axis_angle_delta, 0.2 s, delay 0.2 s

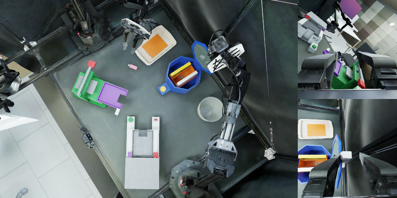R 385 -16 318, 21 72 -66, 96 -3 27, 41. L 90 201 255, -75 -66 -1, -48 53 70, 36. Camera -63 -163 1283, 10 12 -99, 83 -56 1

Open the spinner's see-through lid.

right position: -0.7 -0.6 0.2; rotation: 0.69 -0.71 -0.09 0.3; gripper: 4.0
left position: 0.0 0.0 0.0; rotation: 0.18 -0.79 -0.59 0.1; gripper: 3.6
